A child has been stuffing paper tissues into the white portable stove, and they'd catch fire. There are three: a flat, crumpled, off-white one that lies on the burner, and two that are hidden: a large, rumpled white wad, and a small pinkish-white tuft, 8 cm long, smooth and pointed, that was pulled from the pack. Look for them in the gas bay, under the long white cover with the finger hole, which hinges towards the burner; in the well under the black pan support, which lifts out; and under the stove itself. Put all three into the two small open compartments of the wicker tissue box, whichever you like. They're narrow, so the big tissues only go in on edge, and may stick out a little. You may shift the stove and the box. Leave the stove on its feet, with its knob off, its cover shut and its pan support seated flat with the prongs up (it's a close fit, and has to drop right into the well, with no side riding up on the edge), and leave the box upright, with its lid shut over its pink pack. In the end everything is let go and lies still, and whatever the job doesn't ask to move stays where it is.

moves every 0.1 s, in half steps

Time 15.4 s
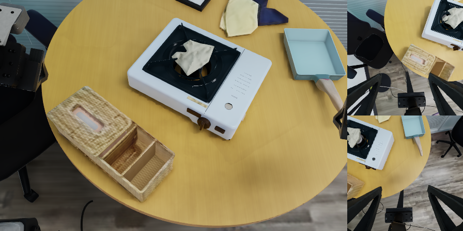C560 R589614311507587549599501485090 L434613335510589544599497484090

R486520518503506506493 L520508506503494490500
R472540535507510513493 L536518512503488481500
R463552548511514517500 L552524518505484473495
R460546558518518518492 L559522522510480469491
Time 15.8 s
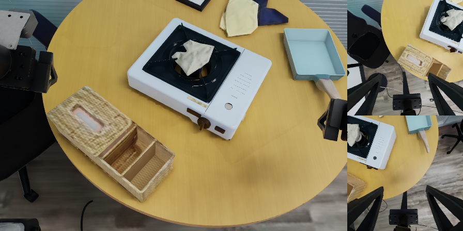C560 R584623314502589546598507482082 L439618336513589544599491488086

R463536566524524519492 L563516526513478466492
R464530569526524518500 L563512526514476464500
R465530572526524520493 L563508531514476464495
R465532572526526520493 L562510533513474462495
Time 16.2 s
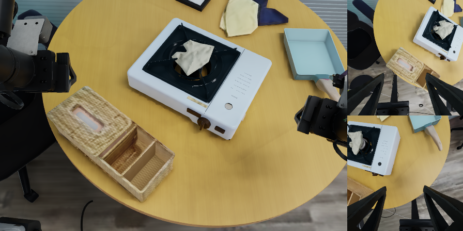C560 R577633322498586551595518474071 L448622338521585548597478497078

R464530574526524520500 L562510533513474462500
R465536576526524520492 L562510533513474462495
R466538577525526522492 L564506533513474462495
R468540578523526521500 L562504533515476463500
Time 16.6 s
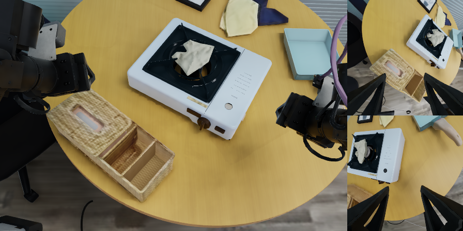C560 R569642330494582556590529467062 L457627340528580552593464506072

R465538579523526521493 L561504534515476463494
R464536581526526520493 L559506533515474463495
R465536579526524520500 L558504535515474463500
R466538577526524520493 L557502537517472464495
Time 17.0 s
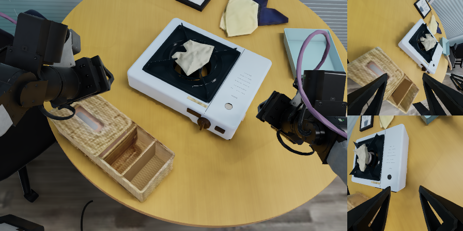C560 R562652338492579561583539460054 L467632343535574557585450514066

R468538578526524520493 L557500539518472462495
R468536578524524519500 L554498540517472464500
R473540574522518514500 L554498540517472464494
R477544569519514510500 L556500540517472464494
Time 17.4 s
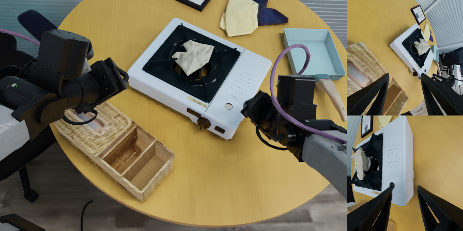C560 R557663347491575565576548456049 L476635345539566564575437519059

R481550562518512505500 L554506540515472463500
R488528548514508503500 L562514541514468460495
R496504534515506501500 L569514545515466454495
R500482525513506500500 L552502539515472463500
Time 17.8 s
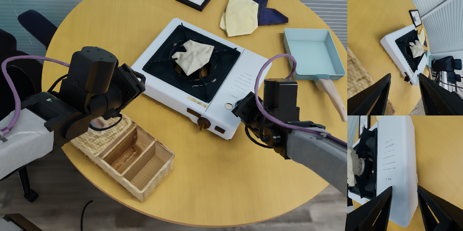C560 R554670352491573567574550455049 L487641348542559569562426526053

R503482520512504499500 L551498540516470461495
R504488514510504498500 L558494544519466456495
R502488513508504497500 L546496538517472464500
R502492510505502498500 L553508532513472462494
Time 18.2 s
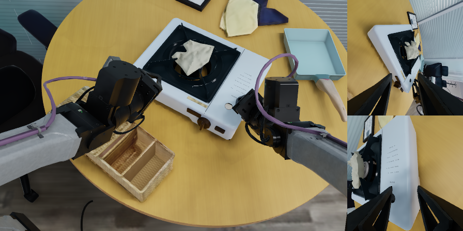C560 R555668353492571570573552456049 L496645352542550576547417529047

R500496504 L553502537516468456494
L540496535515472463500
L550504529514474460495
L552500534516470456495
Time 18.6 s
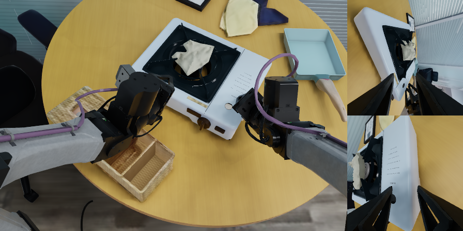C560 R555668354493570571573552456049 L504649355540541582531410530040

L542496531514474464500
L545502535513478466500
L538486547516478465500
L543486552518480466500
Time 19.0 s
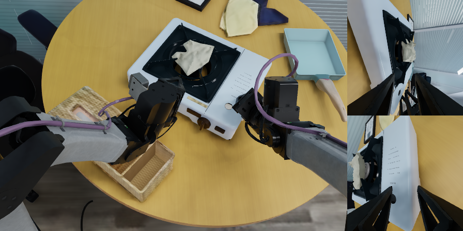C560 R555668354492570571573552456049 L511655360536535587517406531038

L531492539513484475500
L524492533510490481500
L517488532510492485500
L515492532508494489500
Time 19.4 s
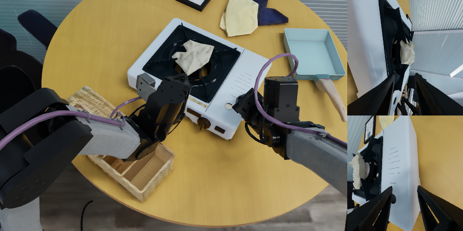C560 R555668354492570571573552456049 L515656364535531589510405529038

L510498528506496492500
L508500524505496494500
L505500525505496494500
L507500526505496494500
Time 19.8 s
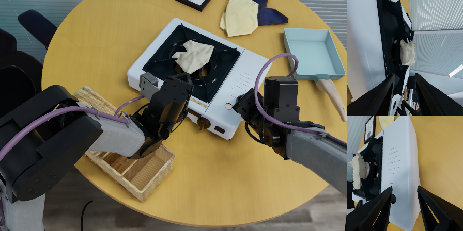C560 R555668354492570571573552456049 L516658366535530589509405528038

L507502526505496494500
L504500522505498494500
L501496519505498494500
L501492516505498496500
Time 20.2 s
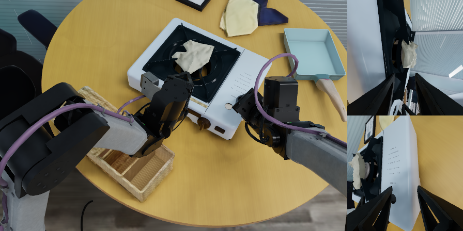C560 R555668354492570571573552456049 L517660367534529589509404528038

L502490513505498496500
L503492511505500496500
L502494510
L503496508
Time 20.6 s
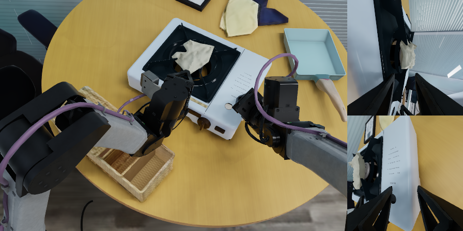C560 R555668354492570571573552456049 L517659368534528590507404527038

L502496505
L503496504
hold
hold
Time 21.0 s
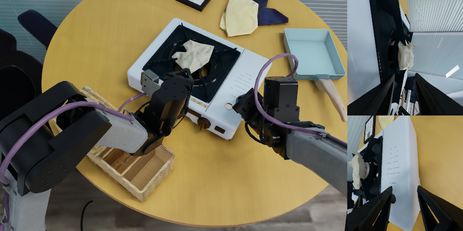C560 R555668354492571570573552456049 L517658369534526590506404526038

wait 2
L503502504
L504502509
L503502511
L505504512
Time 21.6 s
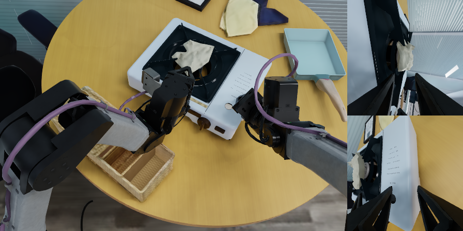C560 R555668354492571570573552456049 L518658371534526590505403525038

L505508512
L504508509
L503508511
L503506511
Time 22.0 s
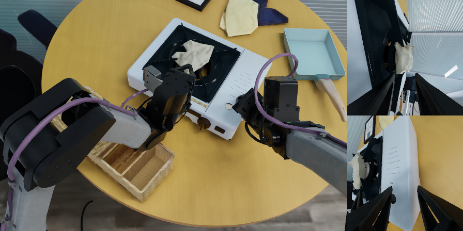C560 R555668354492571571573552456049 L518658373534525591505403525038

L503506511
R497500501 L504510509
R496500503 L504514509495500504500
R494500503 L503516508494500503500
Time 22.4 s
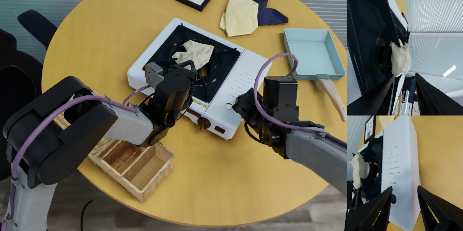C560 R554668354492570570573552456049 L520657375534524591504403524038

R494500503 L503516508494500503500
R494502503 L502514510495500504500
L503514508495500504500
R496502503 L504516509495502504500
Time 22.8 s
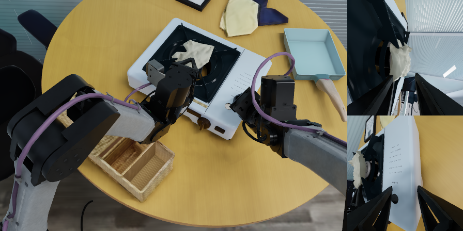C560 R553668354491571570573552456049 L520657377534523591503403524038

R498500504 L503516511495502506500
L503516508495502506500
L500516504495500506500
L499516497495500506500
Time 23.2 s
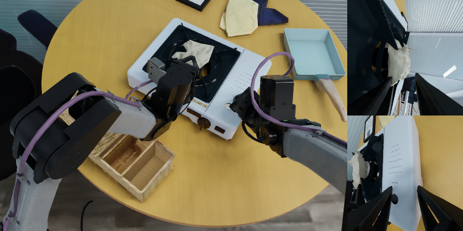C560 R553668354492571570573552456049 L521657379534524591504403524038

L499516497495500506500
L499514497495500504500
L500514496495500504500
L499512497
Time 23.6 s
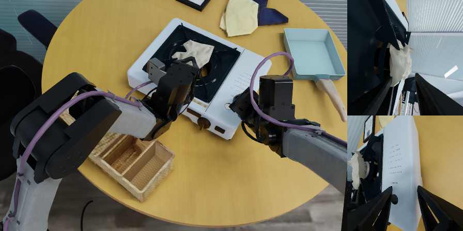C560 R553669355493571570573551456049 L521658379534525591505403525038

L499510497
L501504498
hold
hold
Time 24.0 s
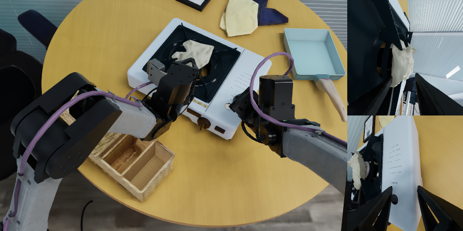C560 R553669355493571570573551456049 L520659379534527590506404526038

hold
L501500498500502500495
L501500498500502500495
L501500498500500500490
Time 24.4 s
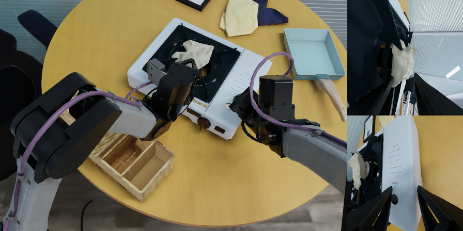C560 R553669355493571570573551456049 L520659379534527590506404526032

L501500498500500500490
L500500500500500500490
L498500499500500500490
L500500500500500500490
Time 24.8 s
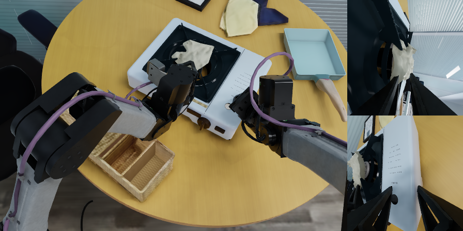C560 R553669355493571570573551456049 L520659379534527590506404526017

L500500500500500500491
L498500499500500500493
L498500499500500500494
L500500500500500500495
